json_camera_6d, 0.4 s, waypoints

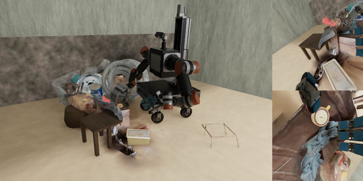R -177 107 1973, -24 88 40, 90 5 43, 70, tips -100 -54 143, -119 -141 145, -91 -156 141, -65 -173 138. L 96 156 1518, -87 46 -18, -35 -32 88, 144, tips -104 36 147, -157 205 127, -127 221 126, -95 235 127. Camera 1035, 0 -94 -34
{"right": {"position": [-0.177, 0.107, 1.973], "rotation": [-0.365, -0.468, 0.805, 0.899, 0.046, 0.435], "gripper": 0.070, "thumb": [-0.100, -0.054, 0.143], "index": [-0.119, -0.141, 0.145], "middle": [-0.091, -0.156, 0.141], "ring": [-0.065, -0.173, 0.138]}, "left": {"position": [0.096, 0.156, 1.518], "rotation": [-0.350, -0.829, -0.437, -0.347, -0.318, 0.882], "gripper": 0.144, "thumb": [-0.104, 0.036, 0.147], "index": [-0.157, 0.205, 0.127], "middle": [-0.127, 0.221, 0.126], "ring": [-0.095, 0.235, 0.127]}}

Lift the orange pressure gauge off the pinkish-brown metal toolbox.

{"right": {"position": [-0.177, 0.142, 1.987], "rotation": [-0.366, -0.470, 0.803, 0.898, 0.047, 0.437], "gripper": 0.075, "thumb": [-0.099, -0.054, 0.143], "index": [-0.119, -0.141, 0.145], "middle": [-0.091, -0.155, 0.141], "ring": [-0.065, -0.173, 0.138]}, "left": {"position": [0.096, 0.156, 1.518], "rotation": [-0.350, -0.829, -0.437, -0.347, -0.318, 0.882], "gripper": 0.144, "thumb": [-0.104, 0.036, 0.147], "index": [-0.157, 0.205, 0.127], "middle": [-0.127, 0.221, 0.126], "ring": [-0.095, 0.235, 0.127]}}
